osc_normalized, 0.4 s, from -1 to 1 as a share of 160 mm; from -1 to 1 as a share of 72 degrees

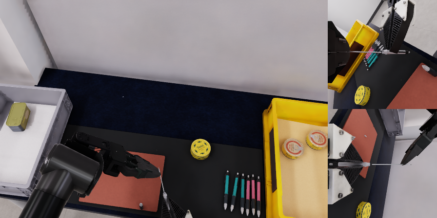R 421 14 89, 85 47 -24, 49 -87 0, 10. L 473 57 196, 8 -82 -56, 82 37 -43, 1. Camera 167 -16 1001, 54 9 -83, 16 -99 0

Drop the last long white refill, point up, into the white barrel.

[0.000, 0.000, 0.000, 0.000, 0.000, 0.000, 1.00, -0.027, -0.015, -0.063, 0.000, 0.000, 0.000, 1.00]
